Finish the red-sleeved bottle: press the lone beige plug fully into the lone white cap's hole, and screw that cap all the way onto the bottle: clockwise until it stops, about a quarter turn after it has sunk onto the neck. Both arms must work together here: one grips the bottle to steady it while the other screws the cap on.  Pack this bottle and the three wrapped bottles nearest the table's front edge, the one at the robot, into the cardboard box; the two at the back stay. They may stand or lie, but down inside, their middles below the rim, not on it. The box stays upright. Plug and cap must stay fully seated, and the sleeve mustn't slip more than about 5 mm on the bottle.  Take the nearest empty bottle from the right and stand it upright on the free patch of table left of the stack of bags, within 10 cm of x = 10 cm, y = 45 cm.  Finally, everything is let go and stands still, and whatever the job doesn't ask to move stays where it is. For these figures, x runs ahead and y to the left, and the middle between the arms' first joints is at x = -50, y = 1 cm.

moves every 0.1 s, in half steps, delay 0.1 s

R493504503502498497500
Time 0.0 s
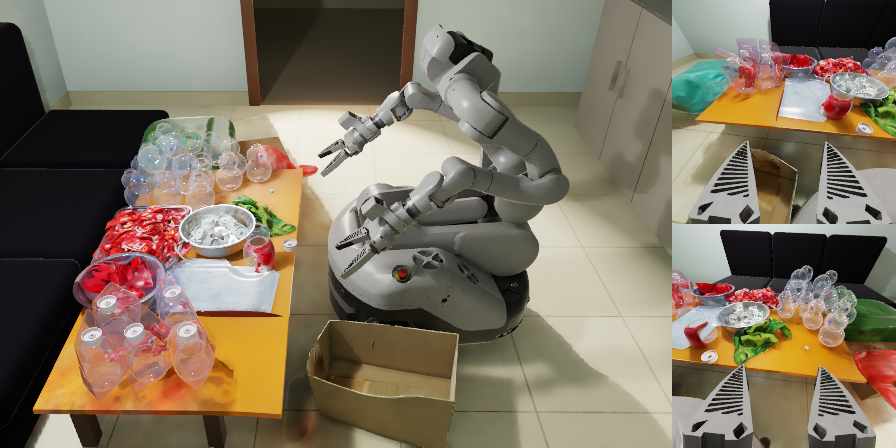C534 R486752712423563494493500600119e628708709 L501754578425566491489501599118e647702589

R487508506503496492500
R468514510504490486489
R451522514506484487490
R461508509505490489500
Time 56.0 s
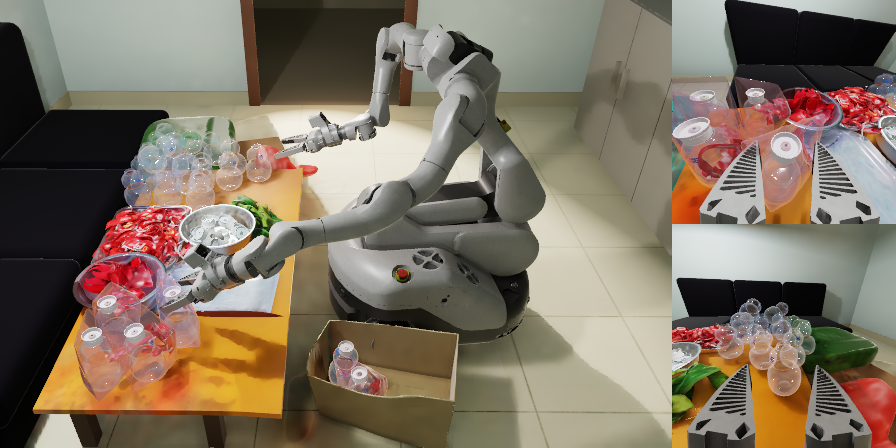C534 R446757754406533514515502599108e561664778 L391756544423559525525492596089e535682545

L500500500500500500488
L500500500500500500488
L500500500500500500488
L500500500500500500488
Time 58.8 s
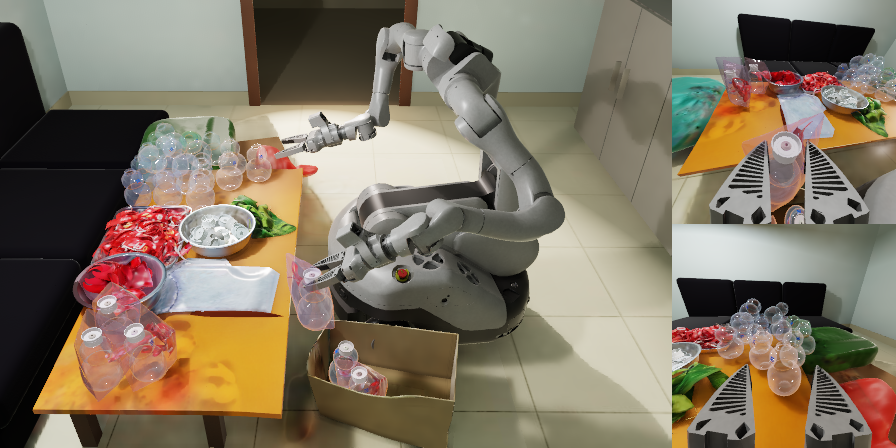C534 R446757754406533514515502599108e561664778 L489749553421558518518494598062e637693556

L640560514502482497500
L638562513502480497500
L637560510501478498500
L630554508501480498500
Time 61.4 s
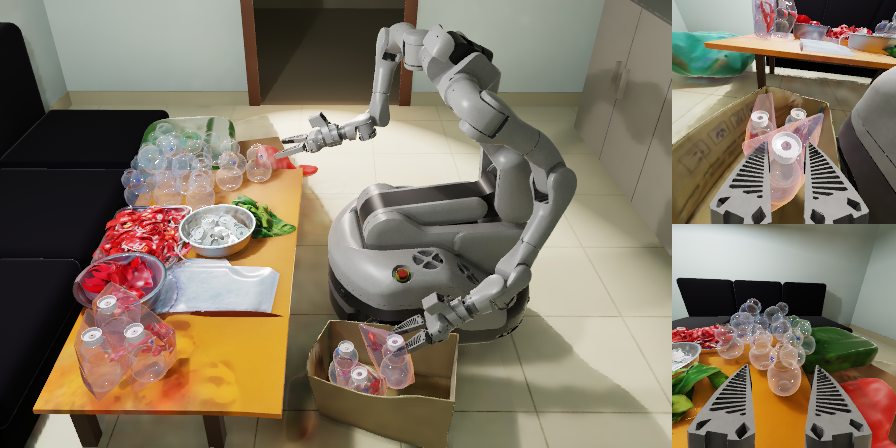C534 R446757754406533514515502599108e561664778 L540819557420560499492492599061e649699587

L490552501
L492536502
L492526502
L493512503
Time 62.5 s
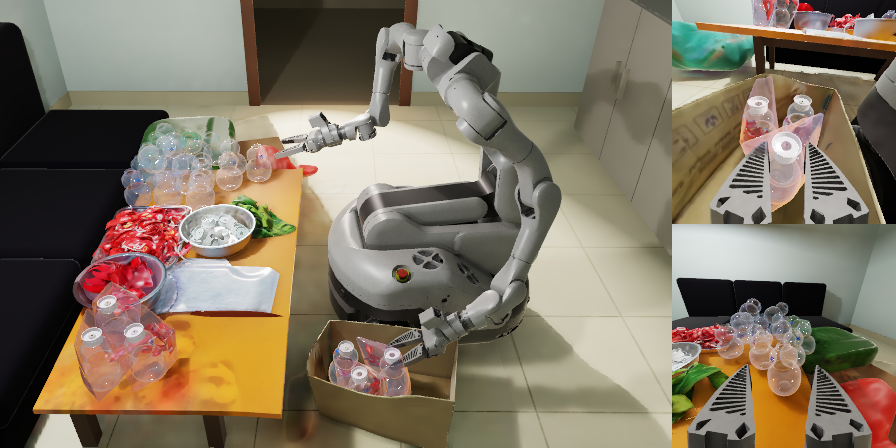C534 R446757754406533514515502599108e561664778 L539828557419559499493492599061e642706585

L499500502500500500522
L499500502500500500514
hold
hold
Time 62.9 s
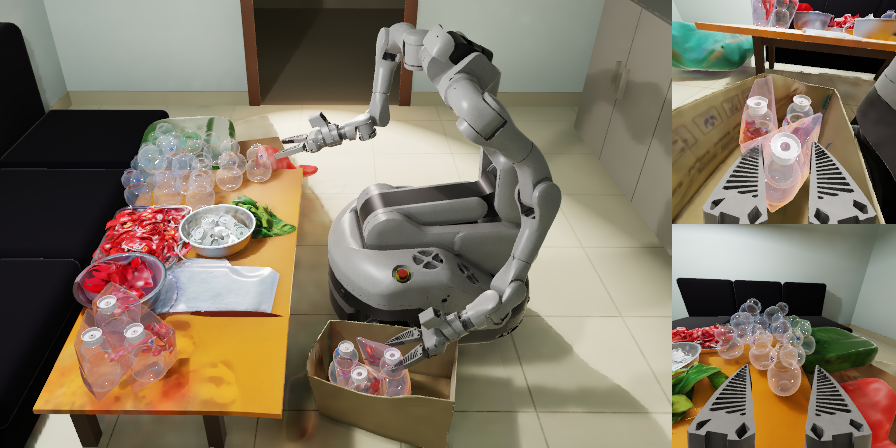C534 R446757754406533514515502599108e561664778 L539828557419559499493492599082e642706585

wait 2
L506490499
L510478499
L523456500
L530434497
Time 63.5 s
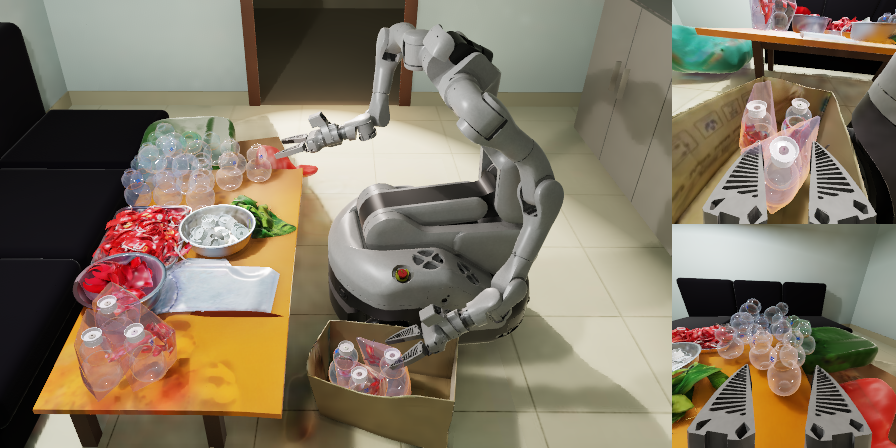C534 R446757754406533514515502599108e561664778 L539822557419558499493493600082e646702586

L527406498
L519386500
L498392496
L476404492498498499500
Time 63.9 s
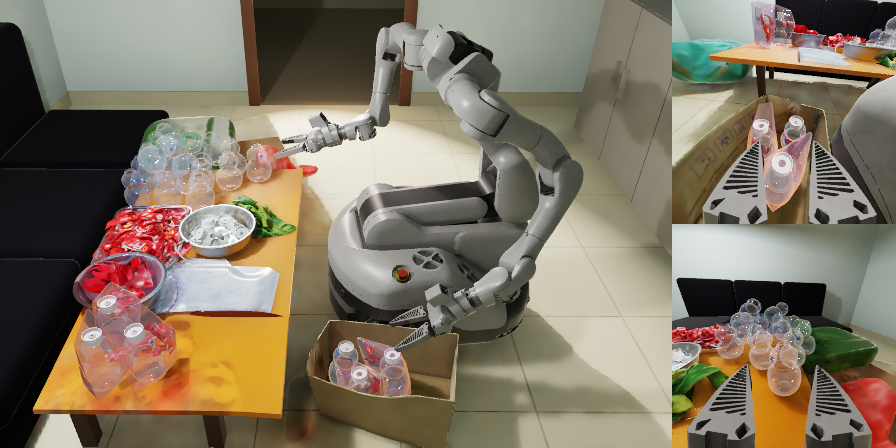C534 R446757754406533514515502599108e561664778 L540801557419558499493493599082e655690589

L439420485
L411434477497498501500
L391440474496498502500
L382440474495498504500
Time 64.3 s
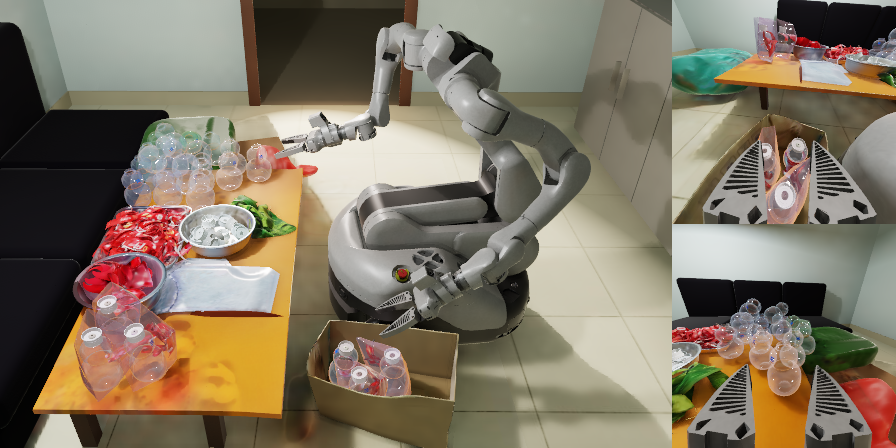C534 R446757754406533514515502599108e561664778 L527788553419558496492495600082e657687588

L379438474495498504500
L378436473495498504500
L378438473495498504500
L376440472497496505500
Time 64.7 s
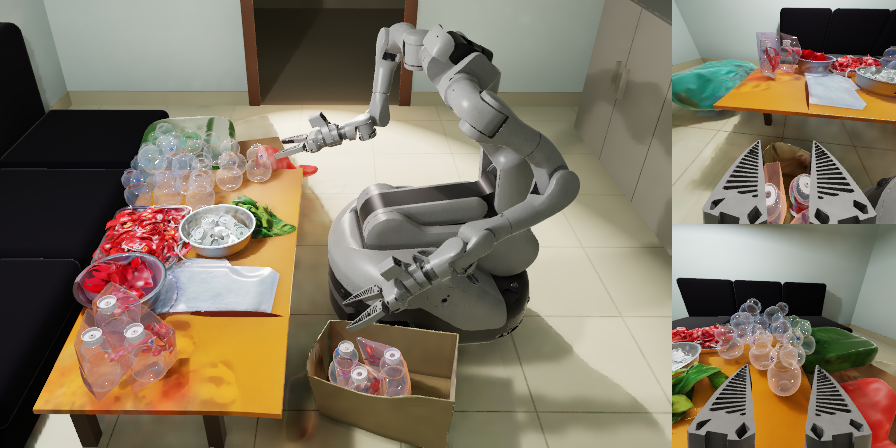C534 R446757754406533514515502599108e561664778 L501775547418557492489499599082e647699580

L373442473500494504500
L372444472500492504500
L369448472500488507500
L367450471500486507500
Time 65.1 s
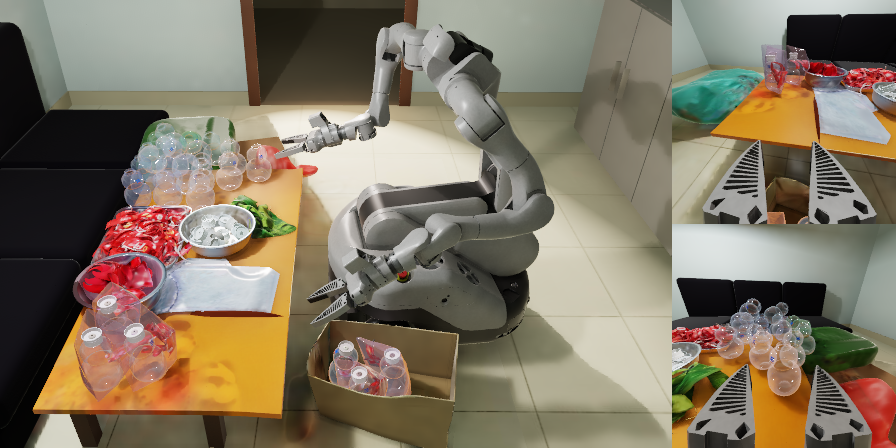C534 R446757754406533514515502599108e561664778 L480767541417555486484499599082e631710574

L368458470503482507500
L367460467506480506500
L369462465506480506500
L369462465505478508500
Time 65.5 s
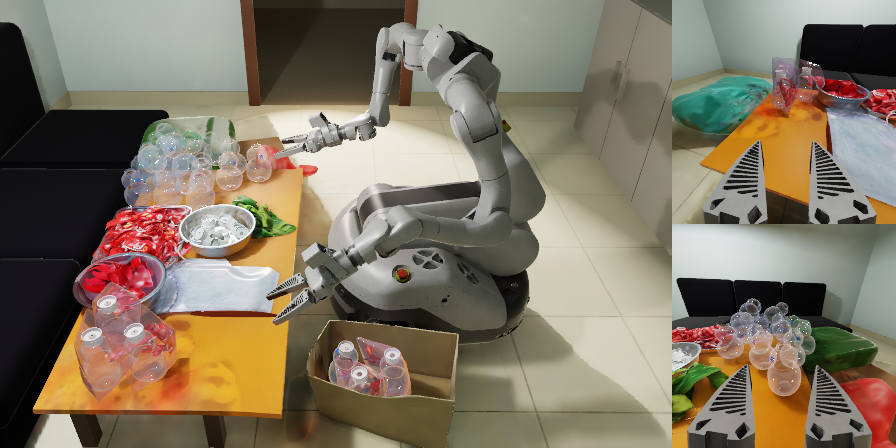C534 R446757754406533514515502599108e561664778 L451759534418552475469496595082e602722572

L367464467505478508505
L368464470507480507505
L368464470507480507505
L367464471506480506500
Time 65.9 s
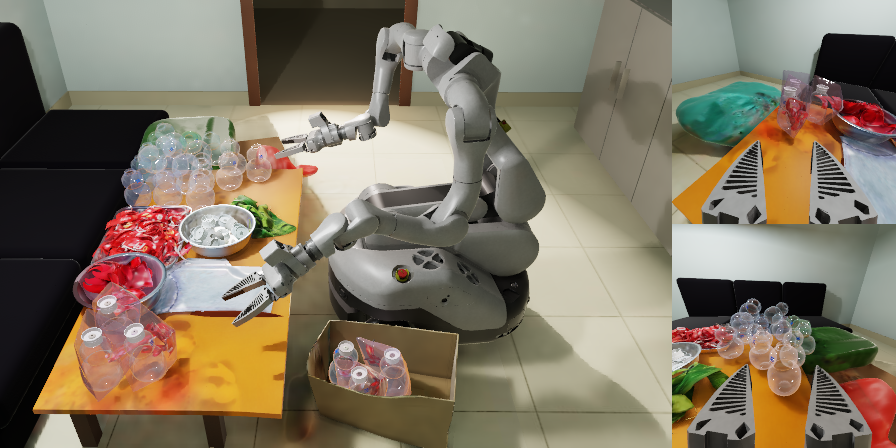C534 R446757754406533514515502599108e561664778 L426753526421550464455492589086e574724575

L377462475505480508500
L387464477505482508500
L408472485506488506500
L425474488504490505500
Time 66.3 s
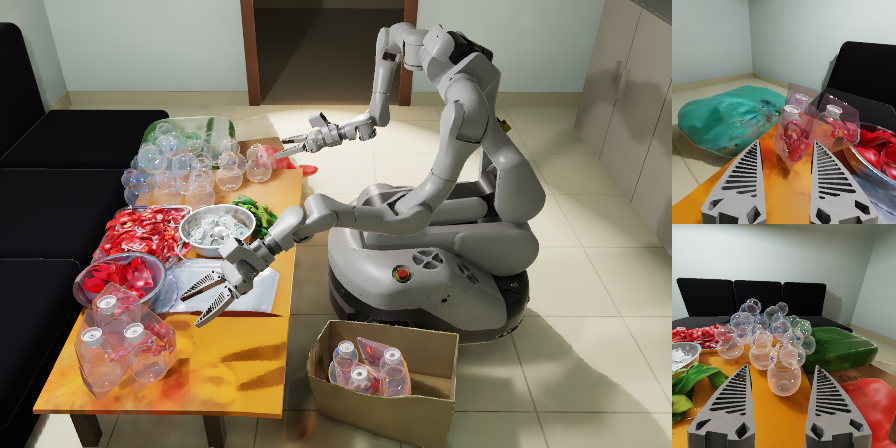C534 R446757754406533514515502599108e561664778 L404748521424548456445488582087e552719577

L453482489502492504500
L468490494
L486498496
L496498495
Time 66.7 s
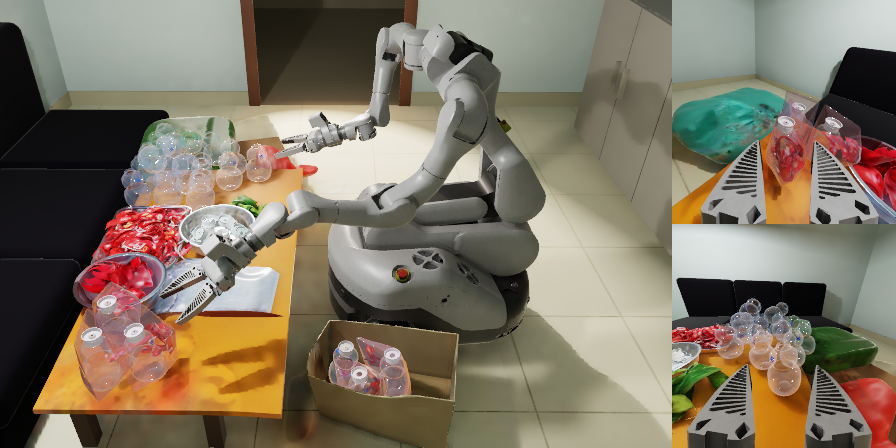C534 R446757754406533514515502599108e561664778 L397745520425547454442486580087e544714578

L500500496
L502502497
L502502497
L502502497
L502502497
L502502497
L502502497
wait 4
R489504503 L494504491502502501500
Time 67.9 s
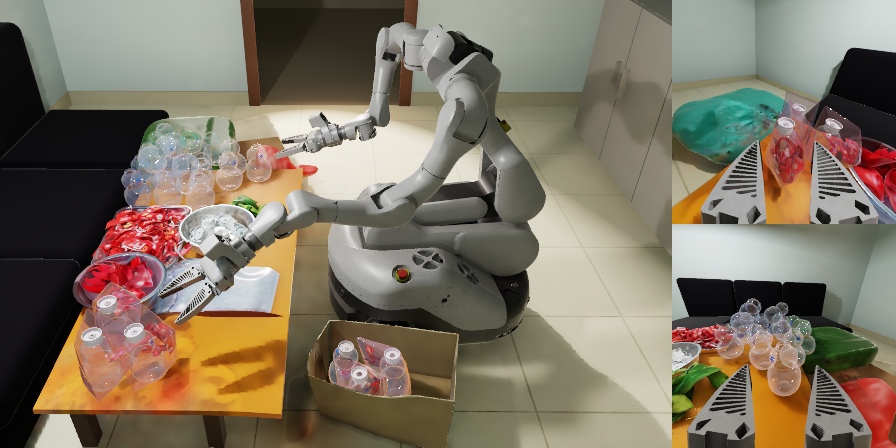C534 R446757754406533514515502599108e560665778 L397745520425547454442486580087e543714577

R478508505 L489504484502506501500
R454516509 L470508472503510502506
R436524512 L458514462505510503507
R433526505 L449518461503506502500
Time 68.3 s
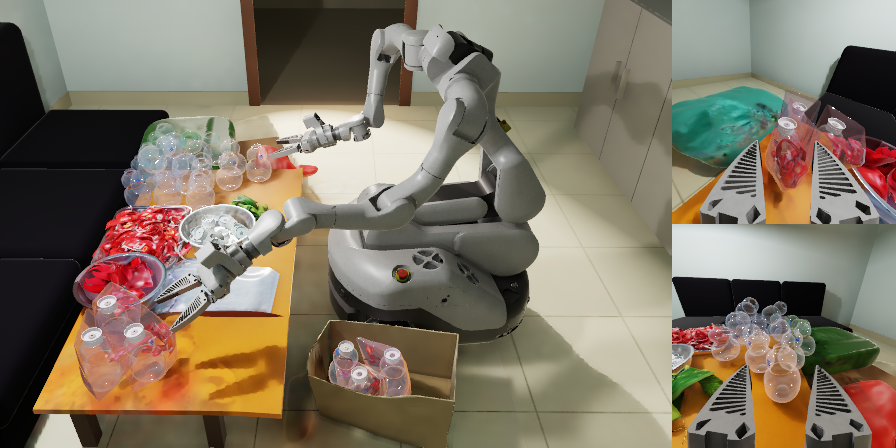C534 R437759757407532514516502599108e554666777 L392749515422548459447484583092e541710572

R439526504 L444518469
R441526503 L443518474
R444524503 L443516474
R461518499 L455508481
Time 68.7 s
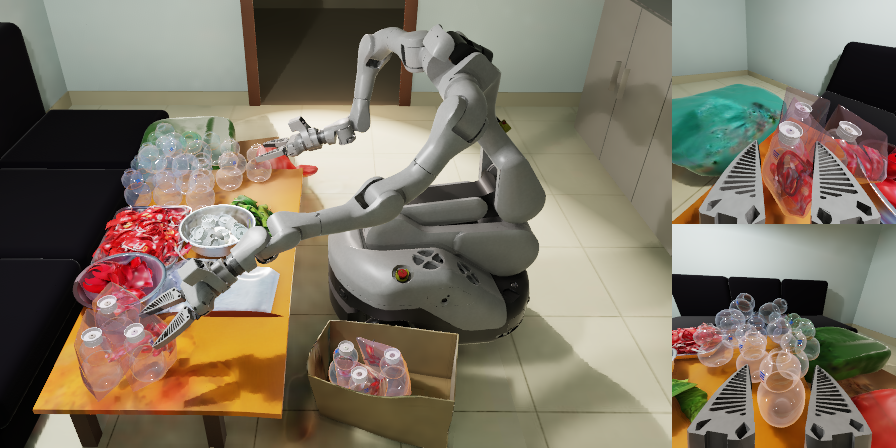C534 R424764759406532514516502599108e545669774 L382756509422548460447483583092e532698565

R475514499 L468496487
R488508500 L482492496
R498506499 L489488498
R500504500 L494492501
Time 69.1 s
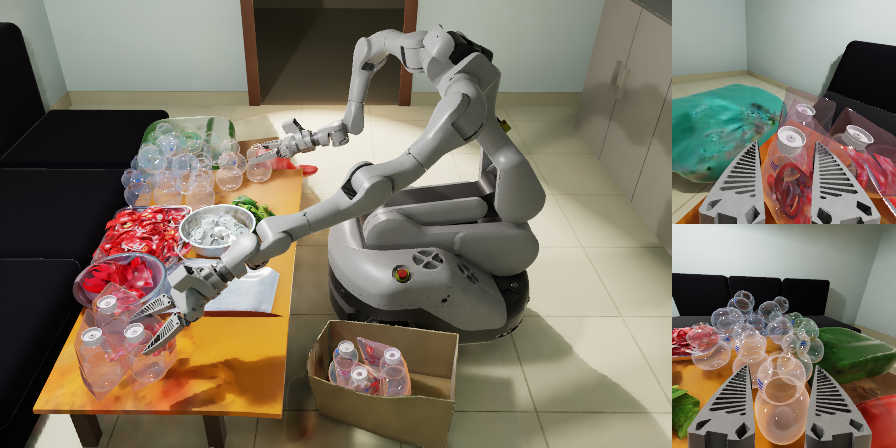C534 R421765759406532514515502599108e541671773 L379756507422548460447483583092e526688561

L496496502
L496496502
L498496503
L496494502
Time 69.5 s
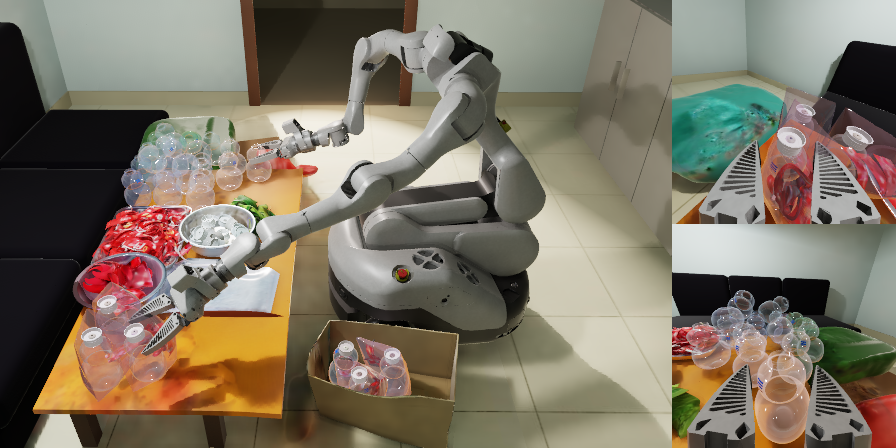C534 R421765759406532514515502599108e541671773 L379756507422548460447483583092e525688561

L500500504
L499502506
L499502506
L499502506
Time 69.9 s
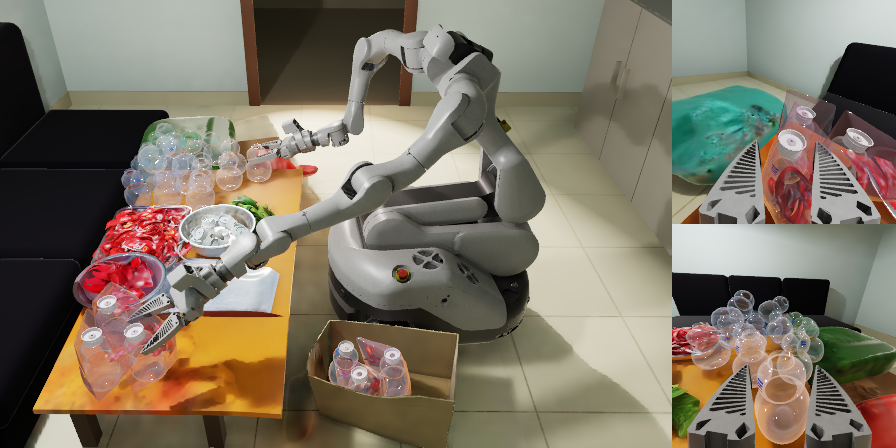C534 R421765759406533514515502599108e541671773 L379755506422547460447483583092e526688561

L497500505
L497500505
L497498505
L495494504
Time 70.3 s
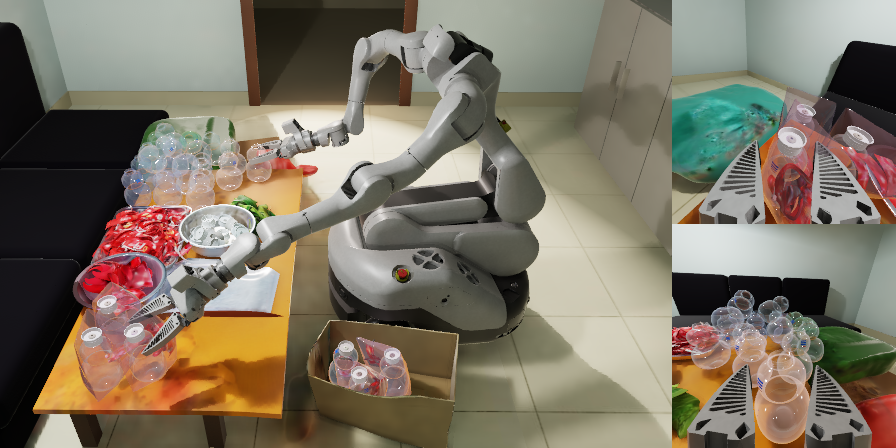C534 R421765759406533514515502599108e541671773 L379756507422548460447483583092e525688561

L495496504
L497498505
L496496502
L498498503
